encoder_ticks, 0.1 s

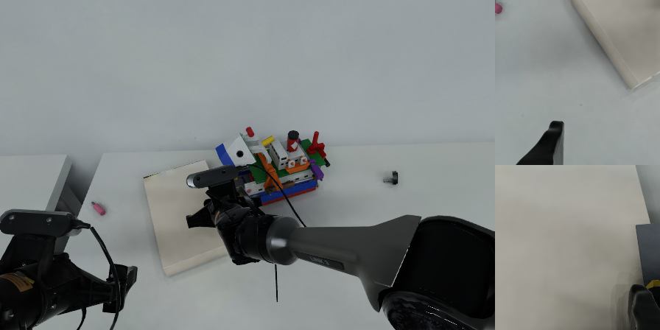R joints 54 134 -91 -77 26 98, 425 107 58, 73 25 -64, 32 -95 0, 20. L joints -4 52 -30 -7 35 7, 225 259 174, 60 -9 -79, -14 -99 0, 97. Camera 37 36 585, 68 1 -73, -1 -100 -3
2660,3575,1011,1169,2348,3166,20,2004,2637,1710,1971,2445,2131,97

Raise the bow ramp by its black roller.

2660,3575,1011,1169,2347,3166,16,2004,2637,1710,1971,2445,2131,98
